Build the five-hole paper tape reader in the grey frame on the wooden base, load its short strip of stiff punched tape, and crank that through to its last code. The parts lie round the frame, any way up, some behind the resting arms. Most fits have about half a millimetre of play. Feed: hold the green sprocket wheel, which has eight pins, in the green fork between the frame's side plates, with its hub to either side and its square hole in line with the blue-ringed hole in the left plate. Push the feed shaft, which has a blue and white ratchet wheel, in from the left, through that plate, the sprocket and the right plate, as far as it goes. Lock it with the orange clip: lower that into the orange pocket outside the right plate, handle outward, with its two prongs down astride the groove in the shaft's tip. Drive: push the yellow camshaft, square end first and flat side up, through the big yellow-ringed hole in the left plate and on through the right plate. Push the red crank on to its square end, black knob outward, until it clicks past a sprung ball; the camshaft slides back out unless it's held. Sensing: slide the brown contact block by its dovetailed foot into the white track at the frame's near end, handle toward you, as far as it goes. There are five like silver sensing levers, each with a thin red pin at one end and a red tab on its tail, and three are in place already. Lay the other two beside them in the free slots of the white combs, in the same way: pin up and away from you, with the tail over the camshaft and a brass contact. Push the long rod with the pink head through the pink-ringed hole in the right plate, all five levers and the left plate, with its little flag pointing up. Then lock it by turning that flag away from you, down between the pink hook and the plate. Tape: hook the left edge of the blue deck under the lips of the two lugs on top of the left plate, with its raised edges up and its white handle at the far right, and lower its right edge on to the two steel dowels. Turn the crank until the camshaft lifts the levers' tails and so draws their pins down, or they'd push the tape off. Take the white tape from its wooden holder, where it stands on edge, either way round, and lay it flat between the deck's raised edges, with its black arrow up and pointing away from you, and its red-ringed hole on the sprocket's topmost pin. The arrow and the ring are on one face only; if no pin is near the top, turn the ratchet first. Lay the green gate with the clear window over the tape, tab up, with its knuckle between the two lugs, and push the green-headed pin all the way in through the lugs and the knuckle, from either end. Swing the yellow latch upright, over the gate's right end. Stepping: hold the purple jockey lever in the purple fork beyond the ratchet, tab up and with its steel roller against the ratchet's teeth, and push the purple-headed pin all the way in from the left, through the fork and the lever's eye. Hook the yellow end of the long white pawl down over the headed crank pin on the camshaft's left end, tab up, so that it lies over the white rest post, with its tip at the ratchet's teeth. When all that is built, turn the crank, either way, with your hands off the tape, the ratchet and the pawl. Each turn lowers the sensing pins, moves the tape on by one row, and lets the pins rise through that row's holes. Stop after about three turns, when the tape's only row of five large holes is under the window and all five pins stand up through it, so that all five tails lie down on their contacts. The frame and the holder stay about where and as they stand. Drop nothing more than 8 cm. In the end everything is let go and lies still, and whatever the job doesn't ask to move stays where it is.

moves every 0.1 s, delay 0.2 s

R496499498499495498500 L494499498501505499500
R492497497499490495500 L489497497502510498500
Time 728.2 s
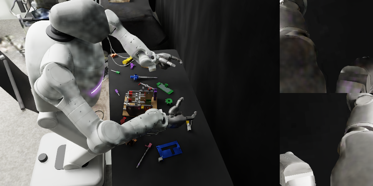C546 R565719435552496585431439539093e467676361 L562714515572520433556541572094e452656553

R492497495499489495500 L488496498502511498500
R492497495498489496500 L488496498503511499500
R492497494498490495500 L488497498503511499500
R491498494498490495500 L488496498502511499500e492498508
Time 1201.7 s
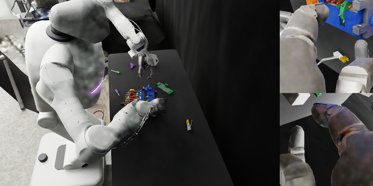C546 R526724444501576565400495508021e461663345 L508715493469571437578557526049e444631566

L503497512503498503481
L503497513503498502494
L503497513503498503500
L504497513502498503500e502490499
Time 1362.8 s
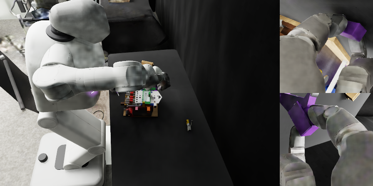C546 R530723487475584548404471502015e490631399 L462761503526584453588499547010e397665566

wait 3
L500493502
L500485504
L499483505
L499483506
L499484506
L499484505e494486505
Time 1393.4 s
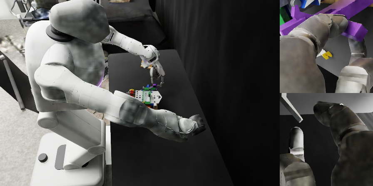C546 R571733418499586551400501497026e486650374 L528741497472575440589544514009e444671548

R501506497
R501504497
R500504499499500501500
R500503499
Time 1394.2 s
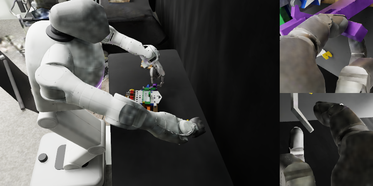C546 R571737416499587550400500497026e485654375 L528741497472575440589544514009e444671548

R501503499
R501503498
R500503498
R500503499
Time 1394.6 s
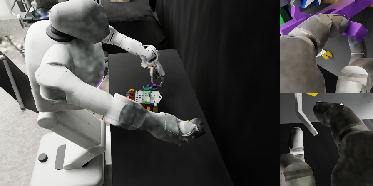C546 R571738415499587549400500497026e485655376 L528741497472575440589544514009e444671548

R500503499499500500500
hold
hold
hold
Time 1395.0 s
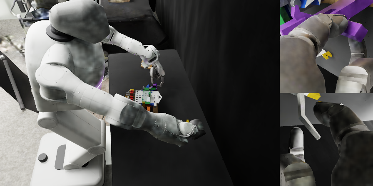C546 R571739415499588548400500497026e485656376 L528741497472575440589544514009e444671548

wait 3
L499500499
hold
L500500499
L500500498
L500500498
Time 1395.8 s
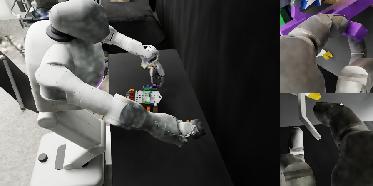C546 R571739415499588548400500497026e485656376 L528741497472575440589543514009e444671548

L501500498
L501500498
L500500498
L500500498
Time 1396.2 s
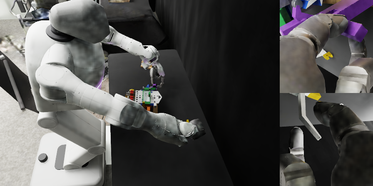C546 R571739415499588548400500497026e485656376 L528741496472575440589544513009e444672548

L499499498
L499499498
L500499499
L500500498
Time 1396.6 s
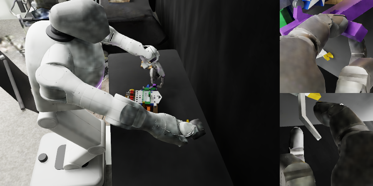C546 R571739415499588548400500497026e485656376 L528741496472576441589543514009e444672548

L501500497
L501500497
L500500498
L500499498
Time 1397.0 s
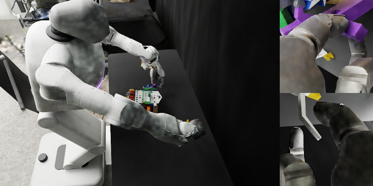C546 R571739415499588548400500497026e485656376 L528741495472575441589544514009e444672548

L500500500
hold
hold
hold
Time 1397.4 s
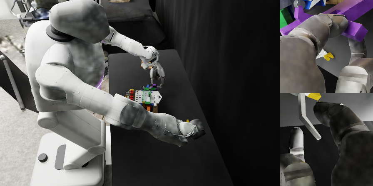C546 R571739415499588548400500497026e485656376 L528741495472575441589544514009e444672548

L500500499
hold
L500500498
L500500500
hold
hold
hold
L500500499500500500517
L500500499500500500517
L500500500500500500512
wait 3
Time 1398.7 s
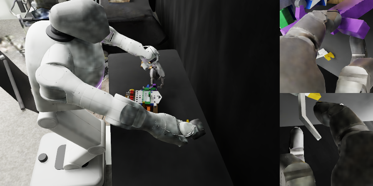C546 R571739415499588548400500497026e485656376 L528741495472575440589543514021e444672548

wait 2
L499500501
L500498503
L501496504
L504489508
L507484511
L503480509
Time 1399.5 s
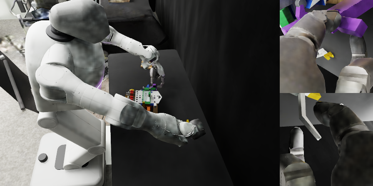C546 R571739415499588548400500497026e485656376 L528739497472575440589544514021e444671549

L497478506
L491479504
L486481502
L492490501
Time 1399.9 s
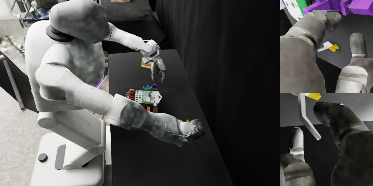C546 R571739415499588548400500497026e485656376 L528730499472575440589543513021e442668553

L498499501e500494504
Le502495502
L501499501
hold
